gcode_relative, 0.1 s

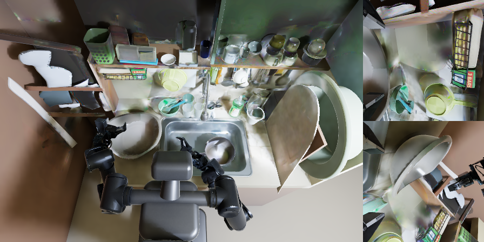R 371 14 250, 58 81 -6, 57 -35 74, 100. L 461 337 369, 94 -24 -26, -24 -97 2, 107. Camera -160 -32 1369, 53 -1 -85, 2 -100 2

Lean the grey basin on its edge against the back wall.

T1 G91 G1 X1.4 Y1.1 Z-0.3 A-0.3 B-1.5 C0.9 S57.4
T2 G91 G1 X-5.2 Y3.3 Z2.3
